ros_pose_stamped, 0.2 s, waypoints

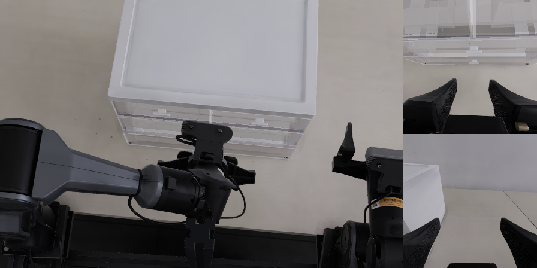R 180 -305 193, 97 -4 -25, -3 -100 6, 99. L 124 -13 123, 48 3 -88, -2 -100 -5, 51. Camera -131 -27 978, 34 3 -94, 9 -100 0
right_pose: {position: {x: 0.1802, y: -0.3052, z: 0.1928}, orientation: {x: 0.789, y: 0.007, z: 0.613, w: 0.033}}
right_gripper: {position: 0.0992}
left_pose: {position: {x: 0.1236, y: -0.0125, z: 0.1231}, orientation: {x: -0.968, y: 0.014, z: -0.249, w: 0.021}}
left_gripper: {position: 0.0506}

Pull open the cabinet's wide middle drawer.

left_pose: {position: {x: 0.1258, y: -0.0127, z: 0.1222}, orientation: {x: -0.967, y: 0.014, z: -0.253, w: 0.022}}
left_gripper: {position: 0.0501}
